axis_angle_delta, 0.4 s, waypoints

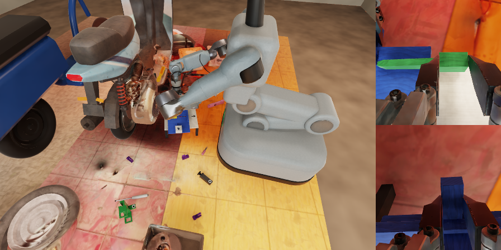R 416 -159 94, -7 24 -97, -94 -33 -1, 18. L 307 -145 144, 23 -64 -73, -94 -33 0, 25. Camera 63 880 1126, 16 -63 -76, -97 -25 0

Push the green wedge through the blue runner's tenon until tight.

right position: 0.0 0.0 0.0; rotation: 0.90 -0.03 0.44 0.1; gripper: 0.4
left position: 0.4 -0.8 -0.3; rotation: 0.54 0.28 0.79 0.1; gripper: 0.0
